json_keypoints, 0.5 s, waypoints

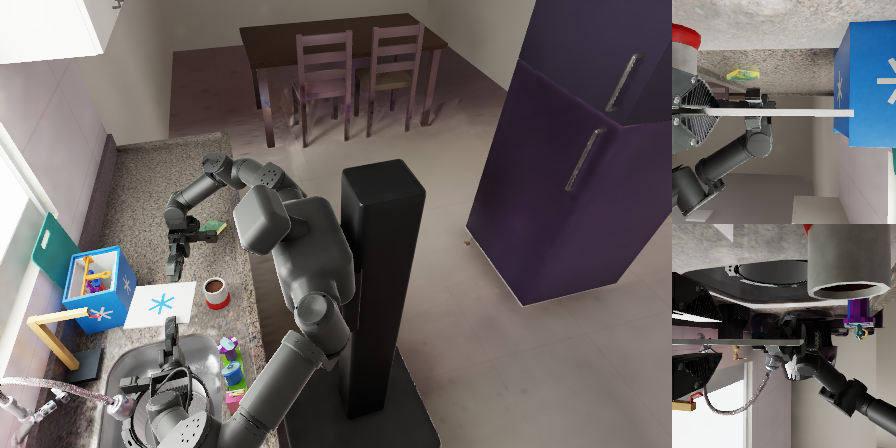R 394 -270 130, 17 99 0, 0 0 100, 30. L 392 -88 129, 3 -100 0, 0 0 100, 6. Camera 96 690 1164, -19 -70 -69, -96 26 0
{"right": {"points": [374.3, -388.1, 130.0, 394.5, -269.8, 104.7, 394.4, -269.7, 155.0]}, "left": {"points": [388.9, 32.1, 128.7, 392.1, -87.9, 141.9, 392.2, -87.9, 115.7]}}

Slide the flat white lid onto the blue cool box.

{"right": {"points": [389.1, -367.5, 128.9, 408.2, -249.1, 104.0, 408.0, -249.0, 153.5]}, "left": {"points": [389.1, 32.1, 128.9, 392.3, -87.9, 139.1, 392.3, -87.9, 119.1]}}
